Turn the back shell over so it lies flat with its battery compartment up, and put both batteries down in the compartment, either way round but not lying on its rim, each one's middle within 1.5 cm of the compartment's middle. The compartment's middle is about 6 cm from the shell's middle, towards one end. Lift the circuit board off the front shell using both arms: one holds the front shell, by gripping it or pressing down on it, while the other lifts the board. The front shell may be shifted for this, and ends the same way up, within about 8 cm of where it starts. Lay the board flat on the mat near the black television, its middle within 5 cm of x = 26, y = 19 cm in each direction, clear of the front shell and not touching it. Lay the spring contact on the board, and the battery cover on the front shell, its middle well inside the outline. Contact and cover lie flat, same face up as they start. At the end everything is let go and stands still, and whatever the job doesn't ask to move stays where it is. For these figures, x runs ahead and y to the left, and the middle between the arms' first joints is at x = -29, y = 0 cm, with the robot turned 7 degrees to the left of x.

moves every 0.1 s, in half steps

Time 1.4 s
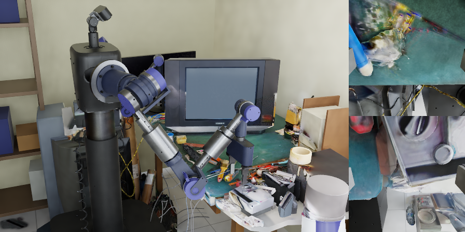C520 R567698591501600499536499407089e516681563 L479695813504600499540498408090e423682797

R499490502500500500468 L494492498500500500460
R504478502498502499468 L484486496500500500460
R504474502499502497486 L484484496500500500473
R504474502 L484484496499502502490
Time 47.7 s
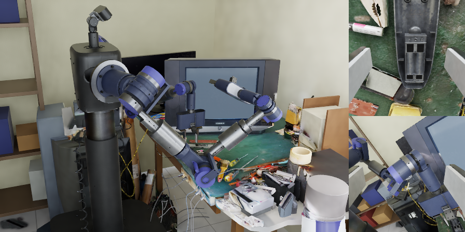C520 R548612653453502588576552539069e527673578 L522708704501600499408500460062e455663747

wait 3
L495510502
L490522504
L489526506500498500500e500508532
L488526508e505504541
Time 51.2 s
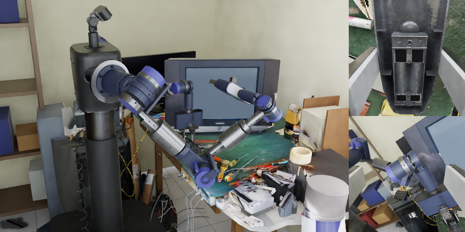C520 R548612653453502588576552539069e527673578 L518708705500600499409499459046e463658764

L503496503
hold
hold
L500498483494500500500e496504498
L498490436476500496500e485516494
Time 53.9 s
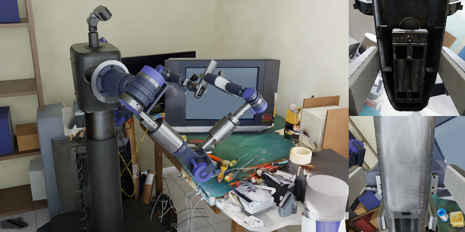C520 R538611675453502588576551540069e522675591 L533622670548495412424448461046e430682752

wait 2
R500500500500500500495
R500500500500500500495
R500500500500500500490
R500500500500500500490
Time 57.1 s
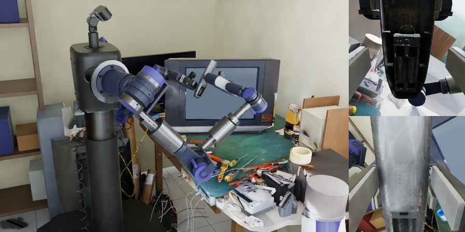C520 R538611675453502588576551539046e522675591 L531620675548495413424448461064e432682771

L498496504
L499496502
L499496502
L499496502
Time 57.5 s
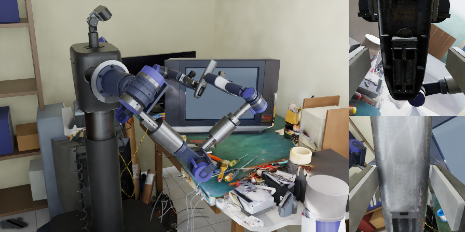C520 R538611675453502588576551539046e522675591 L530619676548495413424448461064e433681774

L499496502e505494519
L498496504e506494522
L498496504
L497496501
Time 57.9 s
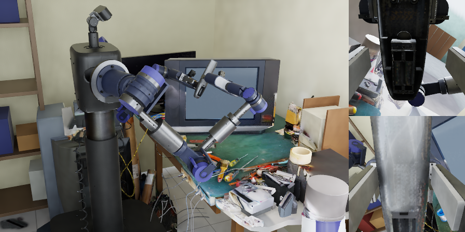C520 R538611675453502588576551539046e522675591 L530618676548495413424448461064e434681776

L497496501
L499496502
hold
hold
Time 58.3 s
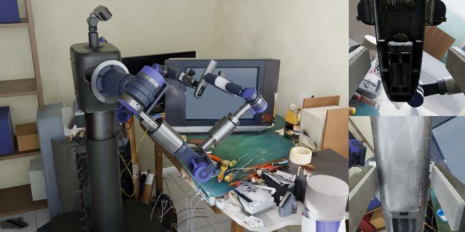C520 R538611675453502588576551539046e522675591 L530617676548494413424448461064e435680775

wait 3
L482462491502504490500e512496481
L439382475503510467500e534486438
L404334470504514452500e546476409
L420372480502510462500e537476424
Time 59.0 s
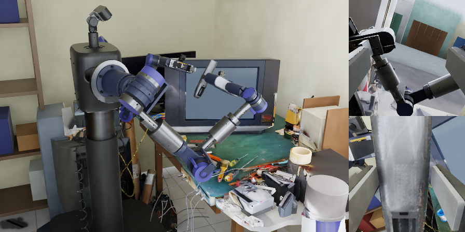C520 R538611675453502588576551539046e522675591 L516593672539486409411469466064e441677765

L464444492500504483500e514490465
L494490498
hold
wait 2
R503502503e497502501
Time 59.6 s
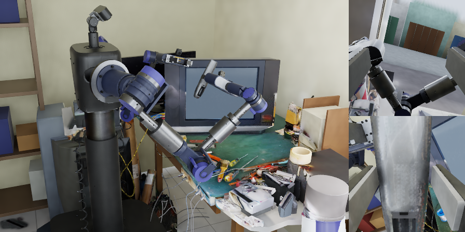C520 R538611675453502588576551539046e522675591 L513589671538485409409473467064e443676761

R514510514497504503500e498500504
R528520527491508507500e500496511
R541530538485510509500e504492517
R549540550482512512500e504490521
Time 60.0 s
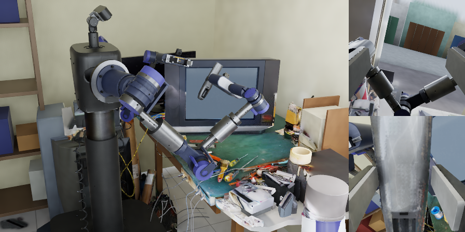C520 R546616681459507591575558530046e522673593 L513589671538485409409473467064e443676761

R555550557477514514500e504488528
R560562564474516515500e506484533
R563574569472516517500e505482535
R563586569466518519500e506480537
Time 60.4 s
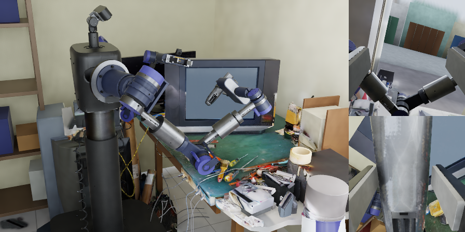C520 R559631695468522592569572507046e523670600 L513589671538485409409473467064e443676761

R561596568463518517500e508476540
R556604564459518516500e507474542
R550612557457518515500e505474541
R543618548456518512500e504472543
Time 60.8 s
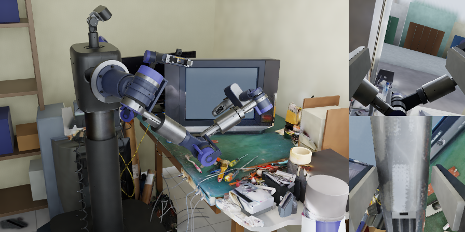C520 R572655708477548585559576473046e525664609 L513589671538485409409473467064e443676761

R536620539455518510500e502472542
R529618529452516506500e502468542
R524616516451514504500e502466542
R518610503454514503500e500468541
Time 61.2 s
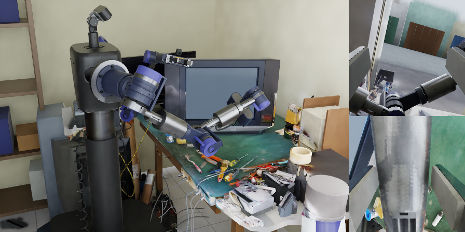C520 R577679713483572567550565443046e525659617 L513589671538485409409473467064e443676761

R516602493453514498500e499470539
R512590486454510496500e500468537
R512576477457508493500e499468534
R514564471461508490500e496472531
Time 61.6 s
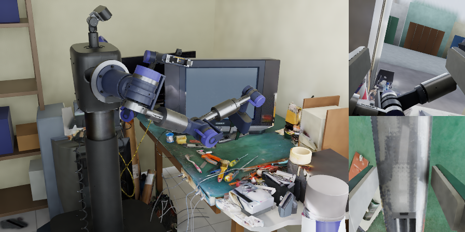C520 R581701708491593537545537419046e525651625 L513589671538485409409473467064e443676761

R513554469463506491500e497472529
R511544468465506490500e498474525
R512530470470504488500e496478520
R511522472476502490500e497482518
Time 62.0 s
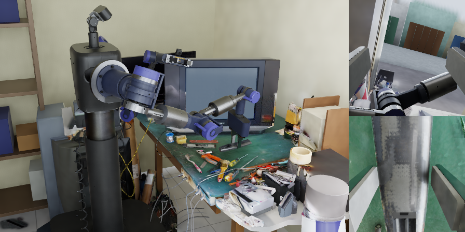C520 R584710701499599513543512411046e524646630 L513589671538485409409473467064e443676761

R509516478481502492500e498484514
R509510484487500495500e498488510
R506504491493500497500e500492506
Re499498502
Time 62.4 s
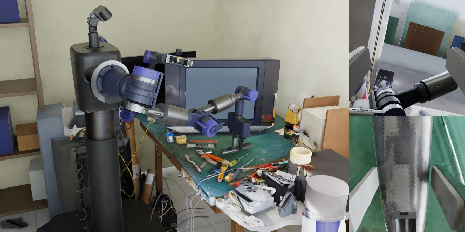C520 R585712698503600504543503410046e524644632 L513589671538485409409473467064e443676761

hold
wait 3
R501512498
R502522496
R502526494
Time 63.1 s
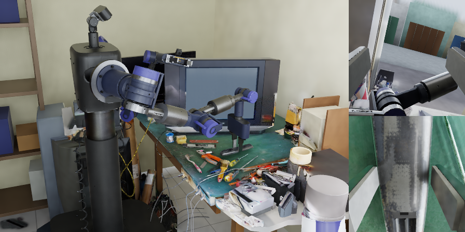C520 R585715698503600505543503410046e523645632 L513589671538485409409473467064e443676761

R502526494
R499516497
R498510499
R500512500
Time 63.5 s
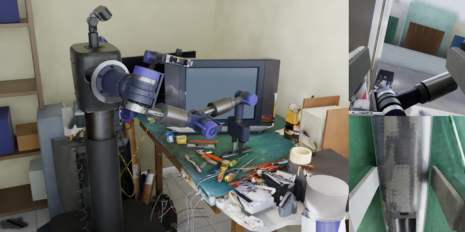C520 R585718698503600504543503410046e523646632 L513589671538485409409473467064e443676761

R500510500
R500508500
R500506500500500500514
R500502500500500500510
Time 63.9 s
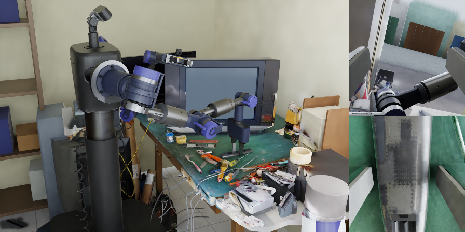C520 R585720698503600504543503410056e523646631 L513589671538485409409473467064e443676761

hold
hold
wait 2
R501488498
R501476498
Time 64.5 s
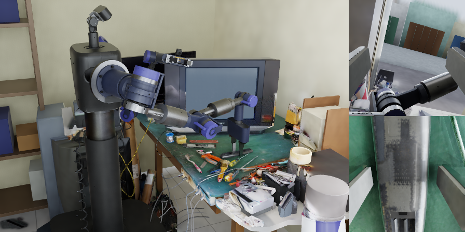C520 R585719698503600504543503410056e523646631 L513589671538485409409473467064e443676761

R498482499
R498482499
R500476500
R500472500
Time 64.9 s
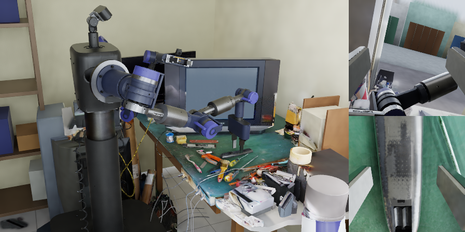C520 R585714697503600504542503409056e523645632 L513589671538485409409473467064e443676761

R500474500
R500486500
R500496500
hold
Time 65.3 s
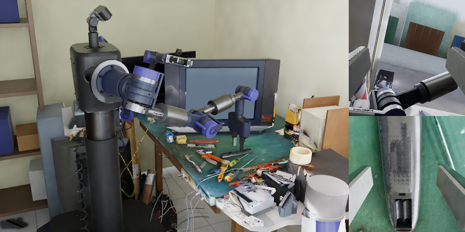C520 R585711697503600504542503409056e524645632 L513589671538485409409473467064e443676761

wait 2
R500498500499502497500e498504499
R503492497499508493500e494514493
R504486495501516487500e493528486
R498482499501520481500e489540478
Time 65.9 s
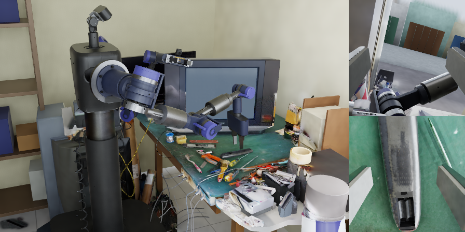C520 R585708697510599504535500406056e522649630 L513589671538485409409473467064e443676761

R481482503502520479500e487546473
R459482511505518478500e485550468
R431490515504512480500e485552463
R407502516503508482500e484550461
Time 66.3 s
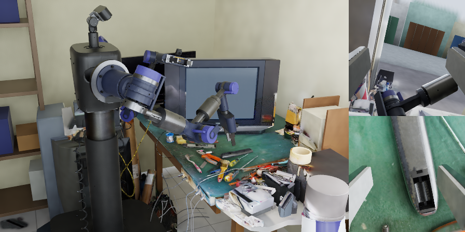C520 R574705700526596505522499403056e519659623 L513589671538485409409473467064e443676761

R389514513504504484500e484548459
R380524507504498491500e486544460
R388528500502496494500e488536467
R410526493502496496500e489526474
